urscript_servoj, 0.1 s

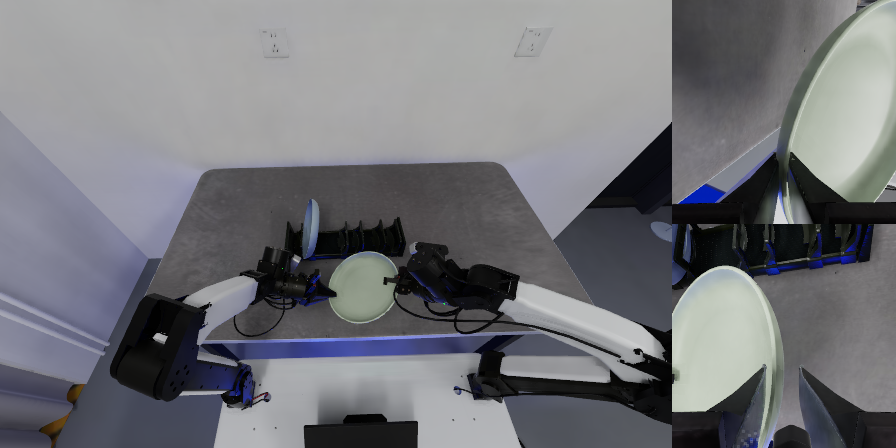R joints 58 61 55 -47 19 54, 206 -101 194, 57 29 -77, 2 -94 -33, 18. L joints -19 79 33 -8 55 -41, 209 73 110, 1 -89 -46, 5 -46 88, 5. Camera -114 59 799, 64 -1 -77, -3 -100 -2
servoj([1.0050, 1.0662, 0.9561, -0.8231, 0.3358, 0.9407]) # right
rq_move(199) # right
servoj([-0.3393, 1.3841, 0.5685, -0.1462, 0.9677, -0.7108]) # left
rq_move(238) # left

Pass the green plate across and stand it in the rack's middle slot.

servoj([0.9784, 1.0884, 0.9265, -0.7569, 0.3081, 0.9089]) # right
rq_move(216) # right
rq_move(255) # left
